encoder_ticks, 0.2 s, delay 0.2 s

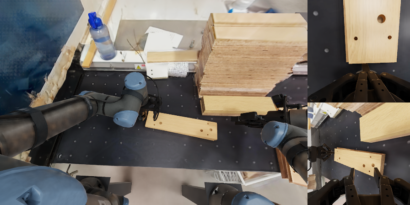R joints -107 -77 -141 -49 137 -9, 323 -337 163, 25 69 -69, -3 -70 -71, 42. L joints -101 -98 -130 -42 87 87, 388 78 32, -1 -5 -100, -99 16 0, 0. Camera 78 4 742, 48 4 -87, 5 -100 -1
826,1171,441,1491,3607,1941,42,900,932,571,1571,3038,3043,0

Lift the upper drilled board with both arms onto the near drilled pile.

822,1164,438,1494,3613,1936,42,898,953,567,1552,3038,3042,0
